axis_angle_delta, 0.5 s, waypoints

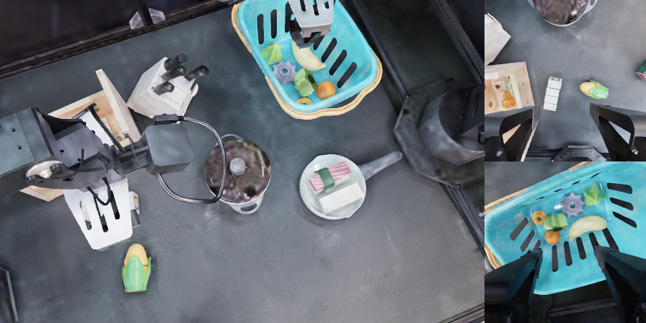R 216 -220 183, 0 1 -100, 97 -23 0, 54. L 51 120 195, 0 -1 -100, -100 -1 0, 63. Camera -97 -1 704, 25 -10 -96, -35 -94 1

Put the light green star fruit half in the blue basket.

done
